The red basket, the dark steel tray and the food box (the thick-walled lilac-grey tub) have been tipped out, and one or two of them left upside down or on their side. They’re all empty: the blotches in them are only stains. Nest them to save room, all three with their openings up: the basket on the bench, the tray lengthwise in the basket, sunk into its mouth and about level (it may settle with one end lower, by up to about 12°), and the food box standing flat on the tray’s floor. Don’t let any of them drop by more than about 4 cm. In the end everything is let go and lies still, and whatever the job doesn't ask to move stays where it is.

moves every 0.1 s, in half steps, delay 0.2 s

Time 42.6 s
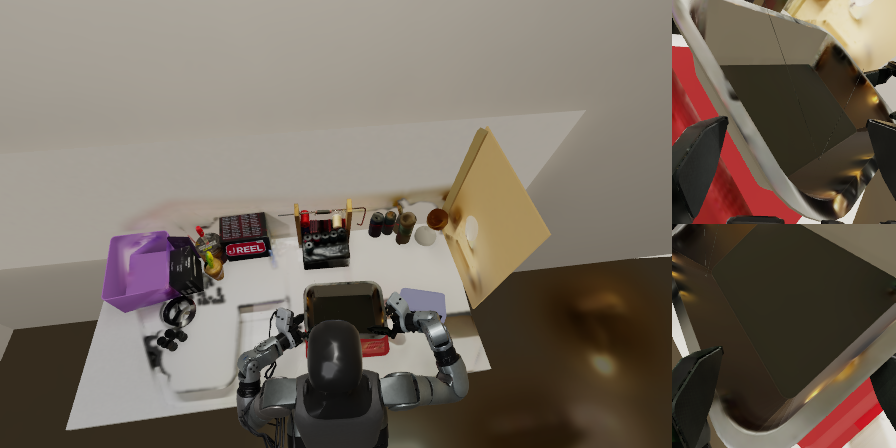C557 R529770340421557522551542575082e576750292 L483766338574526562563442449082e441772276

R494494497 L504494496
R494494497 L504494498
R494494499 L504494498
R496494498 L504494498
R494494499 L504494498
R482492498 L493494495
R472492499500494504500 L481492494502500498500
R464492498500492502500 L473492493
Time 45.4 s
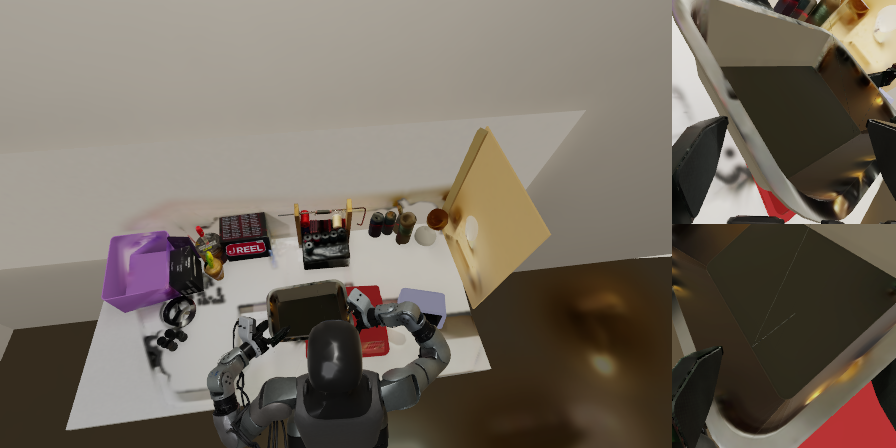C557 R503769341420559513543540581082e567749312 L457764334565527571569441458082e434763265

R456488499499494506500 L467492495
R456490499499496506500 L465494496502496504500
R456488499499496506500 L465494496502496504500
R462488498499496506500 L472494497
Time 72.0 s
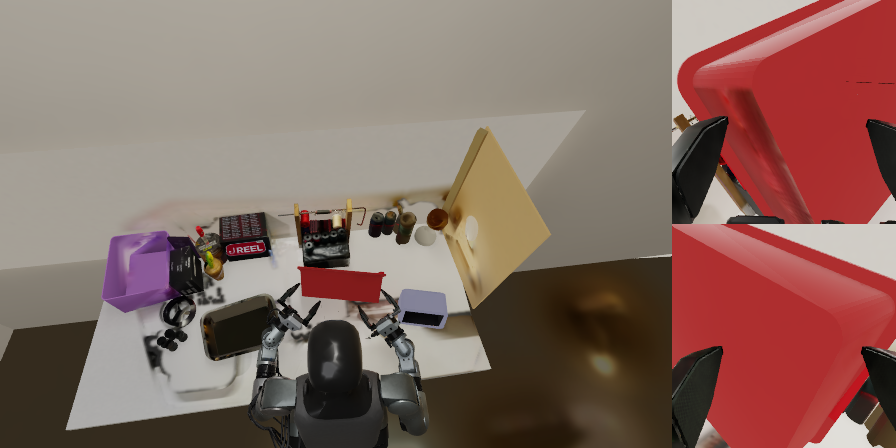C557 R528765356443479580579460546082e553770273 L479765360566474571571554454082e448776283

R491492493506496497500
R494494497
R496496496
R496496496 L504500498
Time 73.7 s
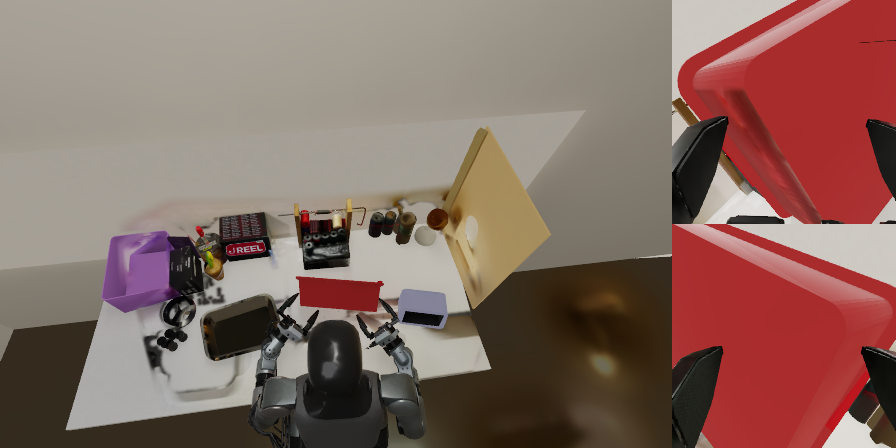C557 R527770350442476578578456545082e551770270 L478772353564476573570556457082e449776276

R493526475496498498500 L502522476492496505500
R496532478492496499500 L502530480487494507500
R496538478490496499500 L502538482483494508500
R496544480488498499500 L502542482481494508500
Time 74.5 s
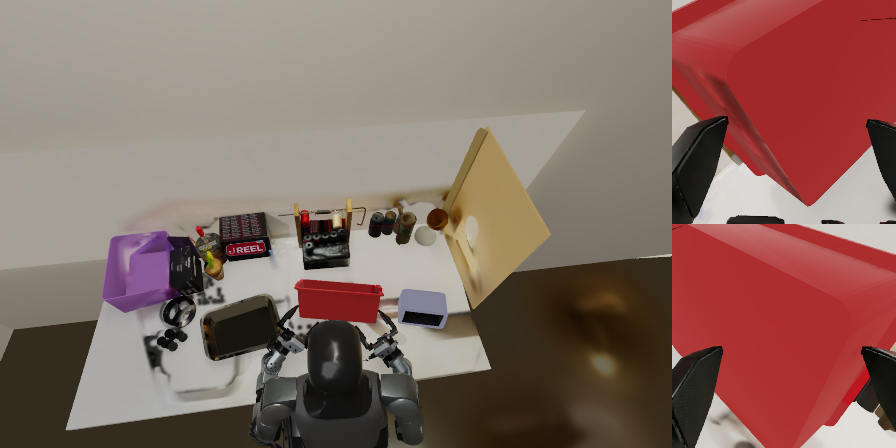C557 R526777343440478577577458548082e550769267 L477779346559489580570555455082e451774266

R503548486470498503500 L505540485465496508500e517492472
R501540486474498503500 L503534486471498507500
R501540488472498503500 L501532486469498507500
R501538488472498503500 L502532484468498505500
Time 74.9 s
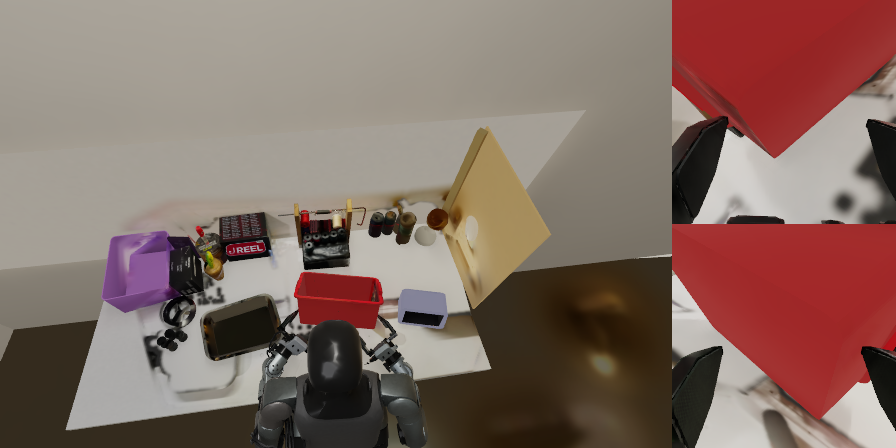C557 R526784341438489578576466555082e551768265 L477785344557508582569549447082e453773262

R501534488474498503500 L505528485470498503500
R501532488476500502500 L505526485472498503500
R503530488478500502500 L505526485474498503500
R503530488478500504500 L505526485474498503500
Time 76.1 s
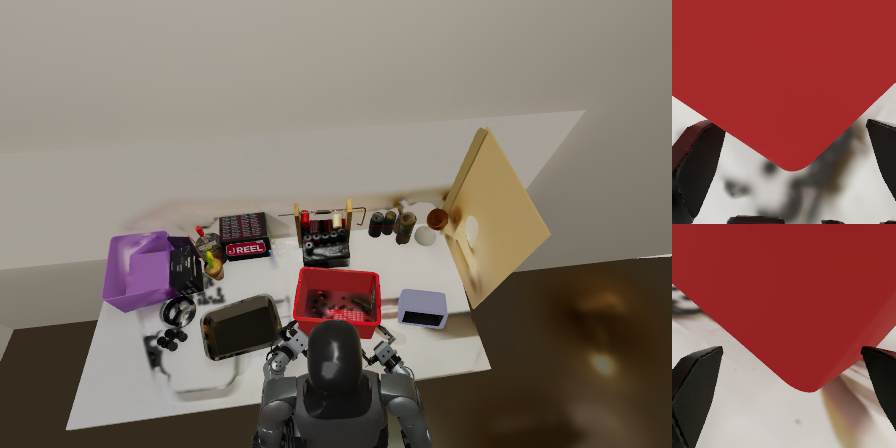C557 R526795338436510576575485565082e553766262 L477796340551543574569531435082e455772259

R503518492488502501500 L505512491488498497500
R503516492488502501500 L505512491488498497500
R503518492486502501500 L505514491488498499500
R503518492486502501500 L505514491488500499500
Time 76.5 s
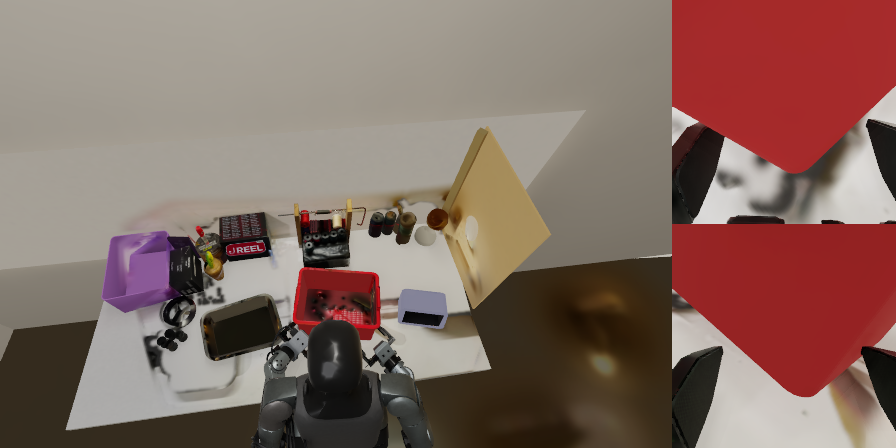C557 R526797337436513575574488566082e554766262 L477798339550548572569528433082e455772260

R503518492488502503500 L505514491488500499500
R503518490488502503500 L505512491488498499500
R503518490486502501500 L505514489488498499500
R503518490486502501500 L505512489488498499500
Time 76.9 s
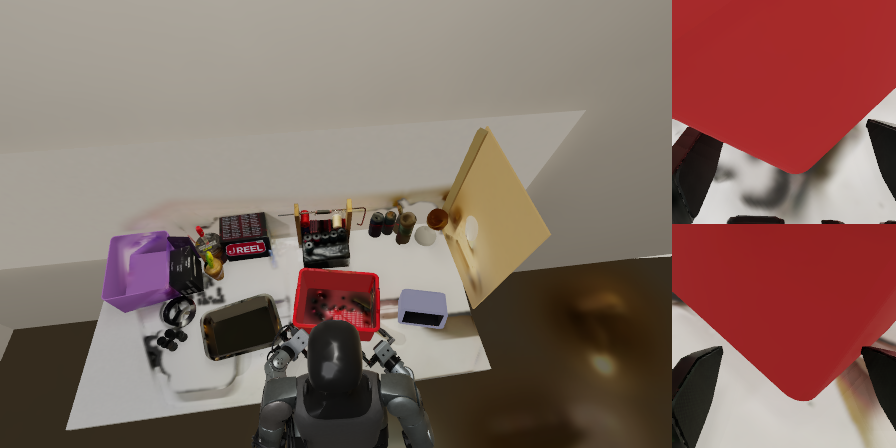C557 R526798336435516574574492566082e554766262 L477799338549552570569525432082e455773261

R503514494490502501500 L505508493492500499500
R503510494494502503500 L506504495
R505508493494504503500 L506502495
R505508493494504501500 L505502493
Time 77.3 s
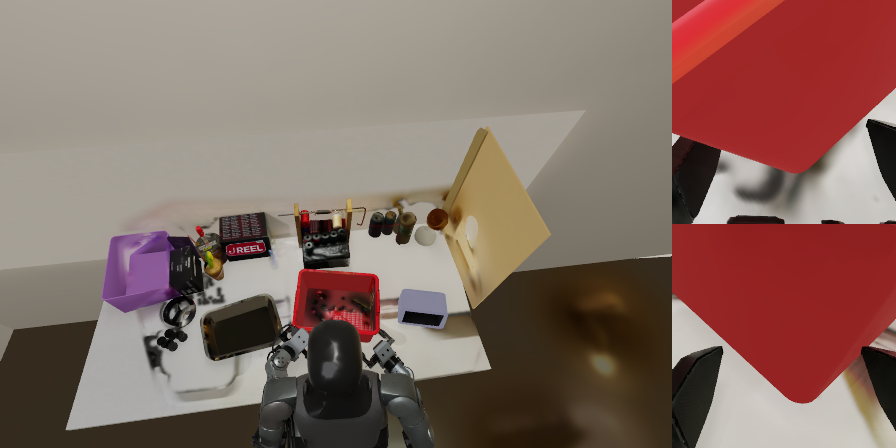C557 R525800336435519574574494567082e554766262 L477801338548556568570522432082e455773261

R506508495 L506502495
R504506496 L506500495
R504506496 L504500498
R502504496
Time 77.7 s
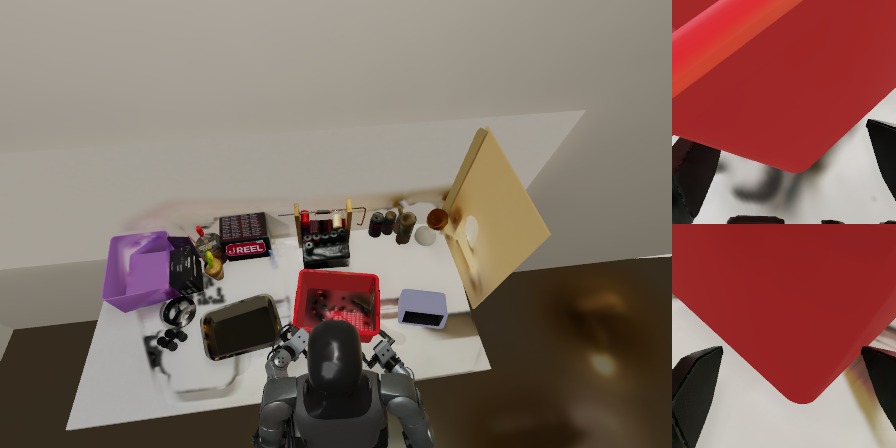C557 R526800336436520574575495566082e554765262 L477801338548556567570522432082e455773261

hold
hold
hold
hold
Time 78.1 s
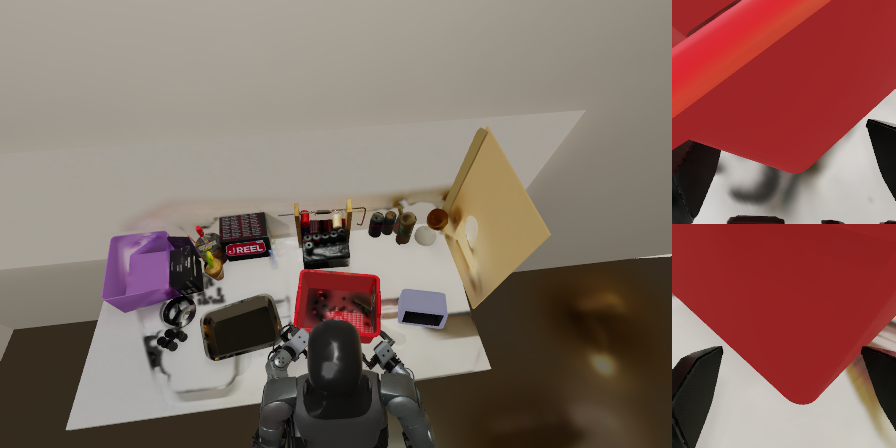C557 R526801335436521574575496566082e554765261 L477801337549556567570521432082e455773261

R512494499 L490494499
R522490498502500500500 L480488500
R530486497 L470484503
R536482500504502498500 L464484506502498502500
R536486502504504496500 L462488506
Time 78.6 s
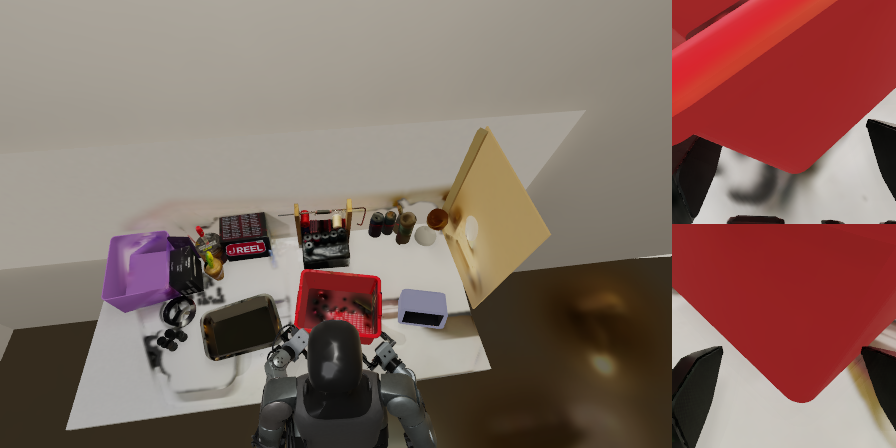C557 R527800334434521573574497568082e555764261 L477799337552555566569520430082e455773261

R533486505505504493493 L462486504502496504493
R533488505505504491493 L462482504505498506493
R535490504507504489500 L460480504505498506500
R535490504507504487500 L460480502505498508500
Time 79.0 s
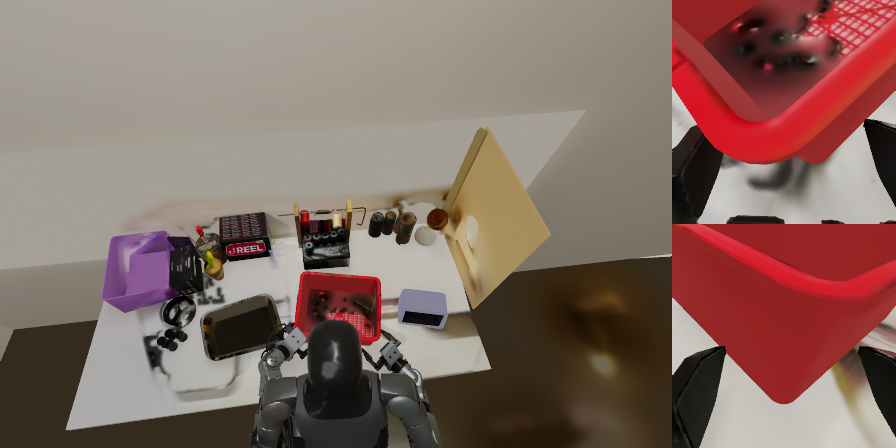C557 R531798333434521572573493568075e557763260 L473796337553554566567520429076e452772261

R535490504507506487500 L458480502505498506500
R534490502507506487500 L458478502505498506500
R535488504509504487500 L458478502505498506500
R531490505507504487500 L462482502503498506500
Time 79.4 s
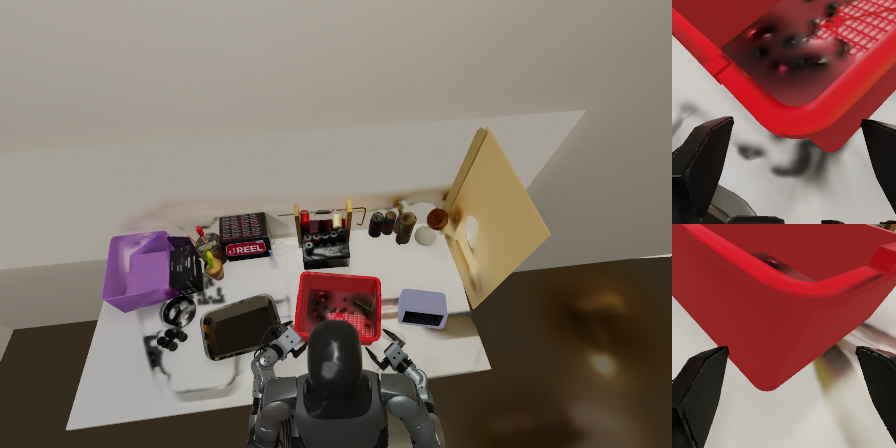C557 R535796333435522573573488568075e559761259 L469792337554552566565523428076e449771261

R531494505507504487500 L462486498503498508492
R529494505507504485500 L457488494503500510492
R529494507509504485500 L455488491503500512495
R531496507507506485500 L455488491503500512500
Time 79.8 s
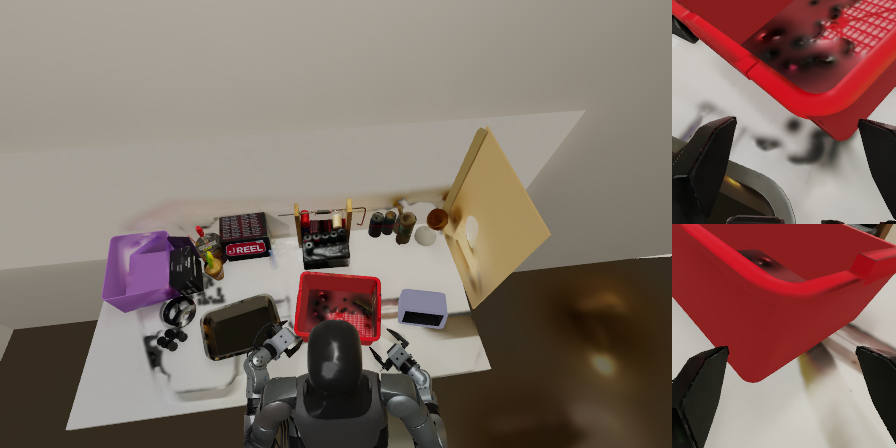C557 R538794333436523574571481568075e560760259 L465789336555552565562526426069e447770261

R529492509509504485500 L455490491503500512500
R531494509507506485500 L453488491503502512500
R529492507509504485500 L453488489503502512500
R527494507507504487500 L457492492501498510500
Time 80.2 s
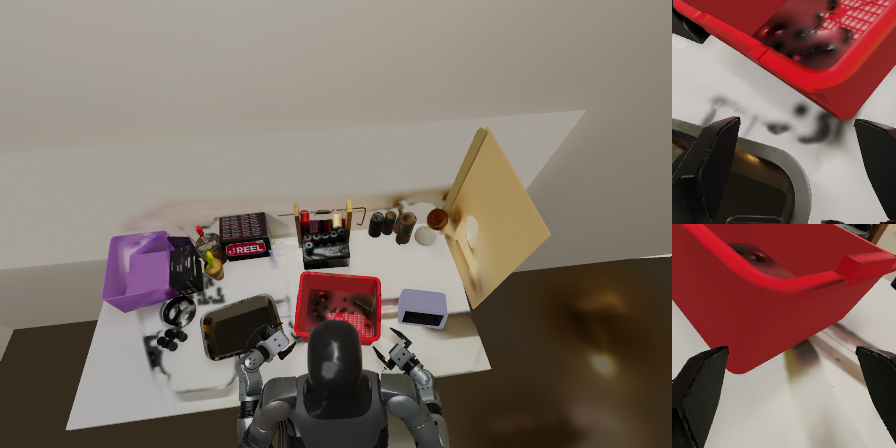C557 R540794334438525574570475567075e561759259 L460787333556553564557531424068e445768259

R527494507507504487494 L457496492501498512492
R529494509507506485494 L455500491501498514492
R529494509509506485500 L452502487499500514495
R529494509509506485500 L452500487499500514500
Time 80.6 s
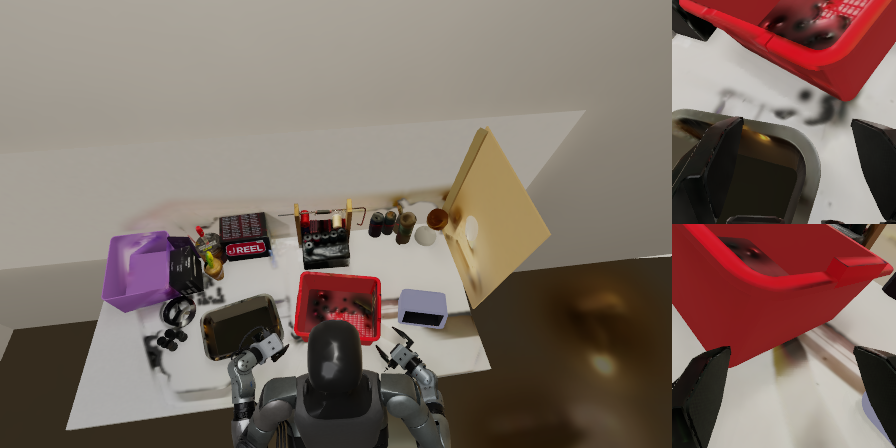C557 R542793334439526575569469566071e562759259 L456785331555555562554534423062e443766258

R529492509509506485500 L450500487502500516500
R531494509506506483500 L450500487502498516500
R531494509508506483500 L450500487502498516500
R525494507507504487500 L459498492501498512500
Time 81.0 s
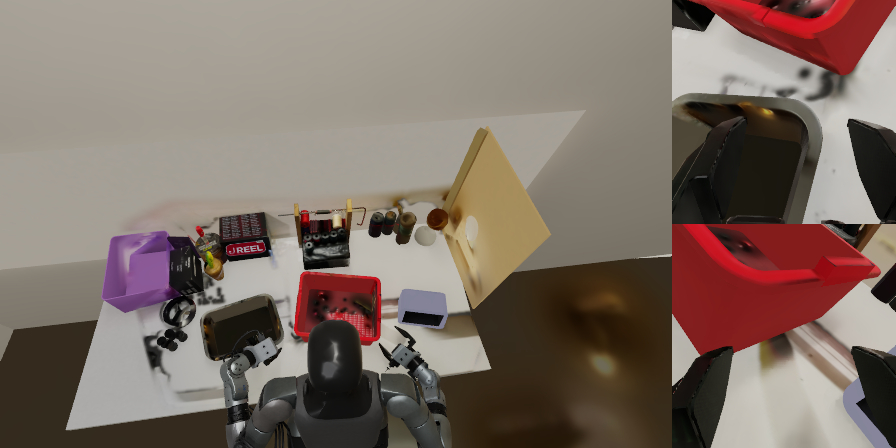C557 R545792335441527576567463564070e562758259 L451786328554559560548537421059e441764256

R525492507507504489500 L459500492499498510492
R527494509507506487500 L455500491499498512492
R531494509509506485500 L450502487499496514500
R531494509509506485500 L450500487499496514500
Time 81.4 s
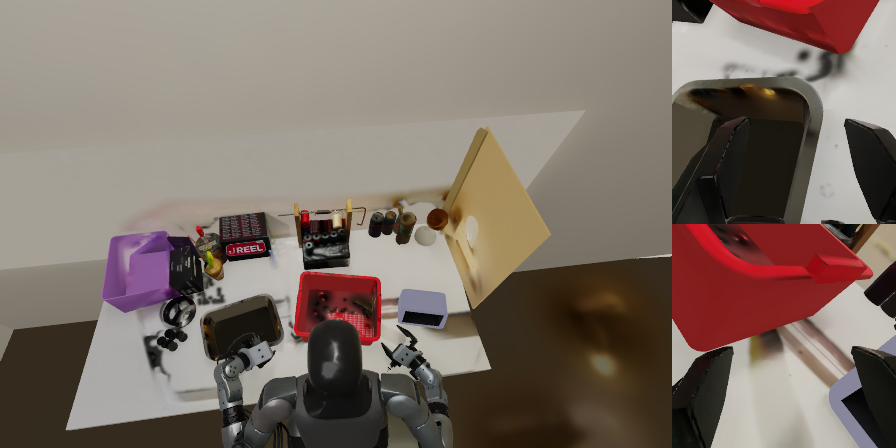C557 R546791335443528577564456563070e562758259 L447786326553562558543540419052e440762255

R529492509509506487500 L448500487499498514500
R531492511509506487500 L448500487499498514500
R531492509509506485500 L448500487502498516500
R529494509507506487500 L455500489501496514500
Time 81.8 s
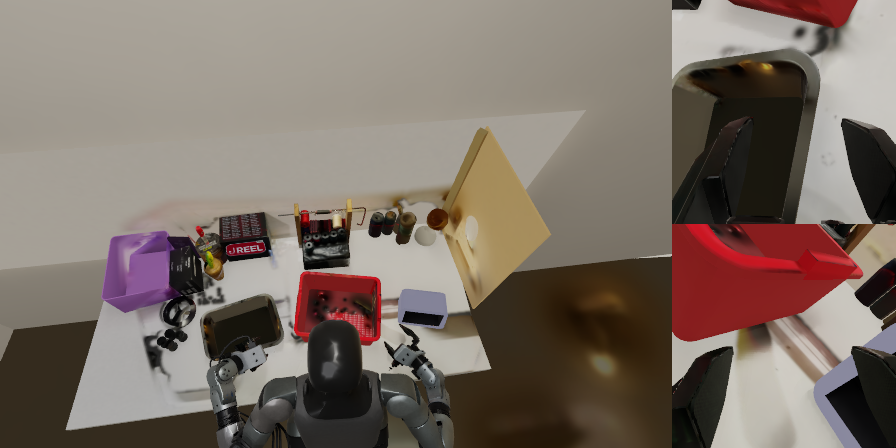C557 R549790336445528579562450561070e563758259 L441787323550565556538542418052e438760255

R527492509507506487493 L453498489501496514493e483474492
R527492509509506487493 L450498487499496514493e481472492
R529490511509506485500 L450496487501496514500
R529490509510506485500 L451494489503496514500
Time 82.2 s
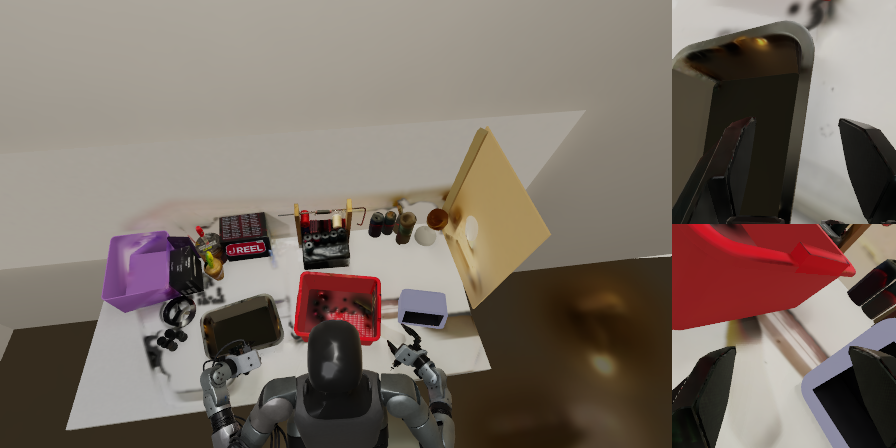C557 R551789337447529580559445559063e563758259 L436788320548569554533543416046e437758254

R531490511509506485500 L448494487501496514500
R529490509509506485500 L448494487499496514500
R531490509509506487500 L448494485499496514500
R529490509509506487500 L452494487501496514500e485474495
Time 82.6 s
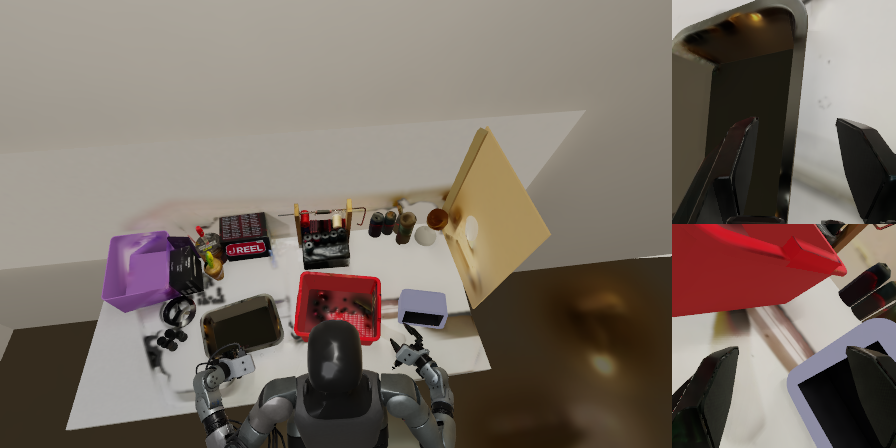C557 R553788337450530581555439557063e563757259 L431788318545571554529545416046e435755253

R535488510512506483500 L463494494501494510500e487474495
R544484514516506476500 L474492501503494506500
R548482515519506472500 L482494504502492504500
R550480513519506470494 L480494504502492504500
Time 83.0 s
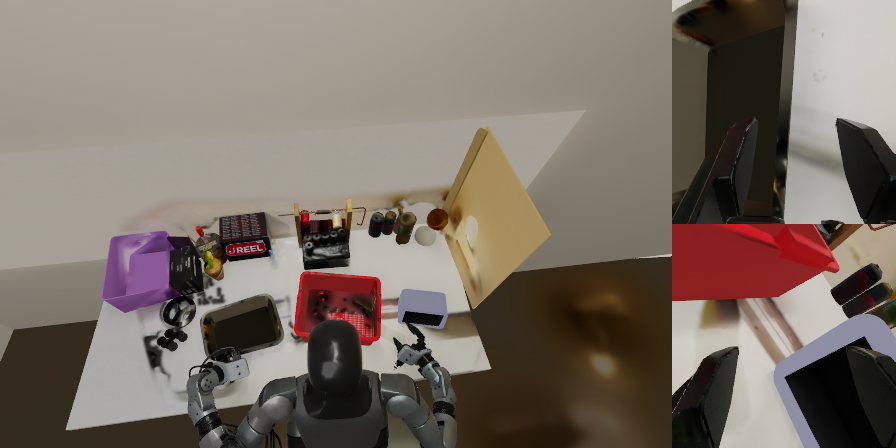C557 R556787338452529583551432553063e564757259 L428788316542573553526546415046e433752253

R550480513519506470494 L480494504502494504500
R550478513519506470500 L480494502500494504500
R539482510514506480500 L484494502502494504500
R539482508514506480500 L490496503
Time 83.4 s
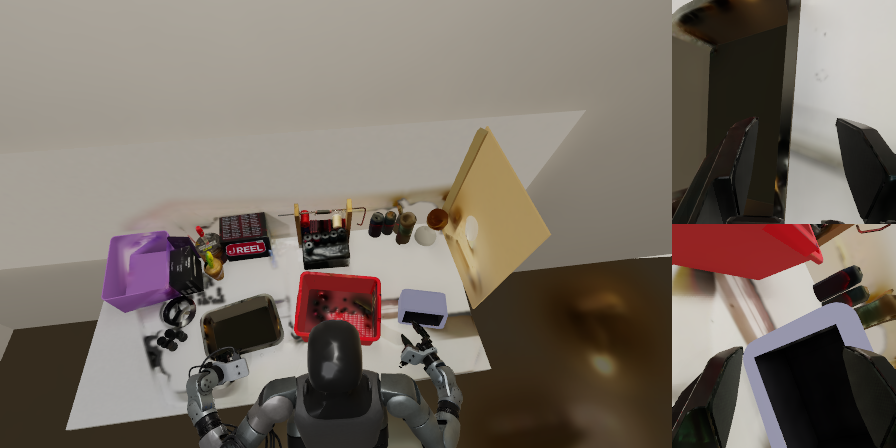C557 R561785339457529586539420546058e564757260 L427788316541574554527546416046e433752253

R541480510516506478500 L494498503
R543480510516506476500
R541480510514506478500 Le496490498
R539480508514506480495 Le496490498
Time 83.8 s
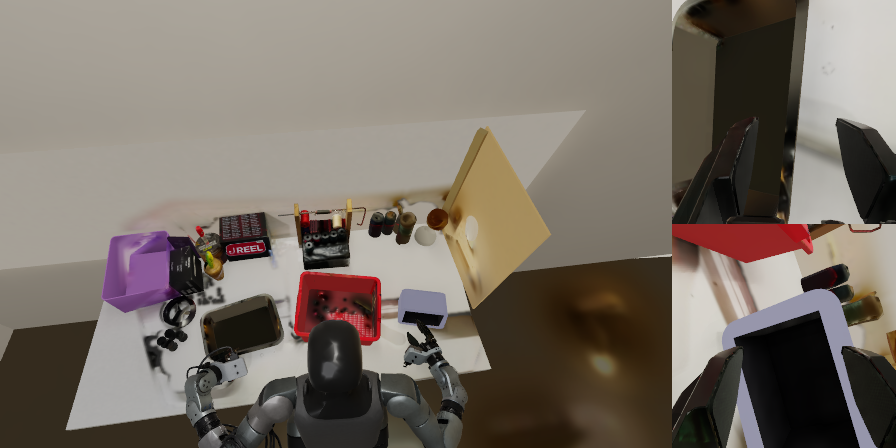C557 R564783340461527588530414540058e565757261 L426787316540573555528548417046e433752253

R537480508514506482495
R537480506512506483500
R535482506512506485500
R535480506512506485500
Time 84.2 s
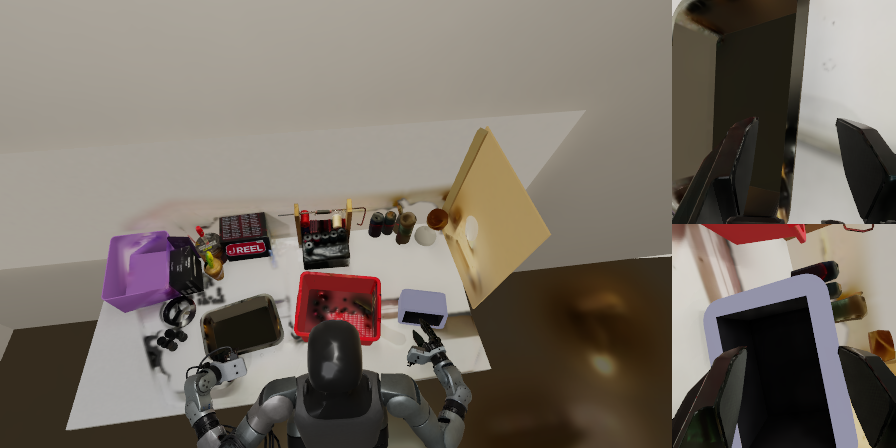C557 R568781340464526589522409536053e566757261 L425787316539574555528548417046e433751253

R533482507511506487500
R529482507509506489500
R527484505509506489500
R529482505509506489500
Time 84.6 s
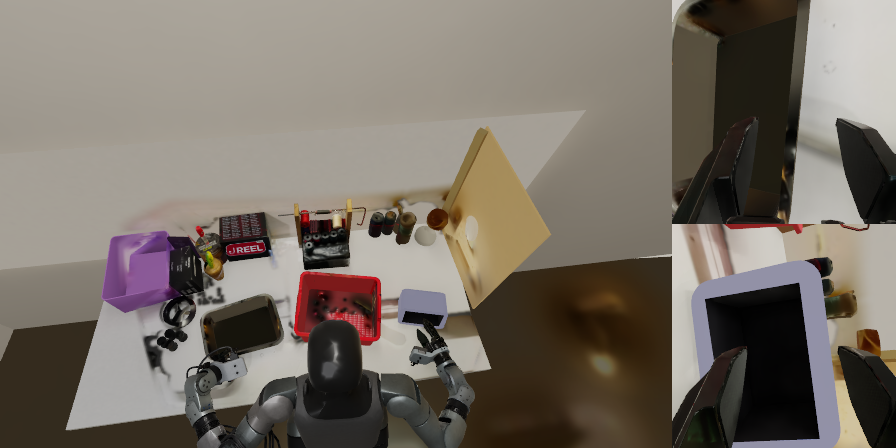C557 R570780340466525590517407532053e566757261 L425787316539573556528548417046e433751253

R529482507511506489500
R529482507511506489500
R529482505509506489500
R529482505509504489500
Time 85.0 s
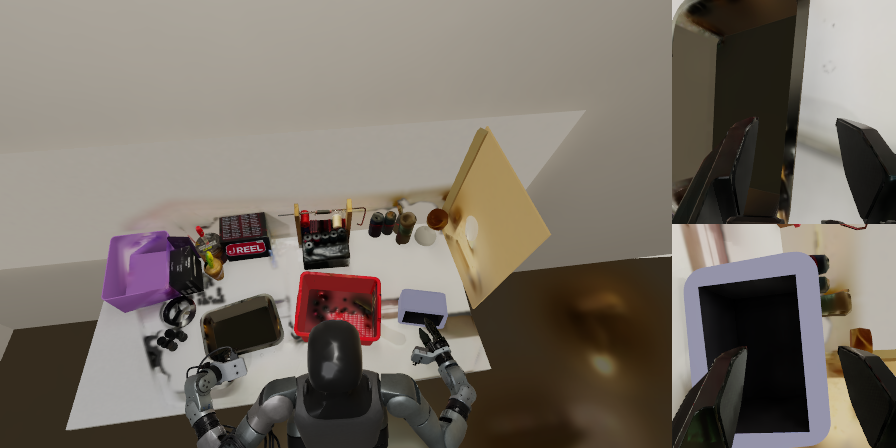C557 R571779341467524591513405530053e566756262 L425787316539573555528548417046e432751253

R529480505511504489500
R529482505511506489500
R529482505511506491500
R529482505509506491500
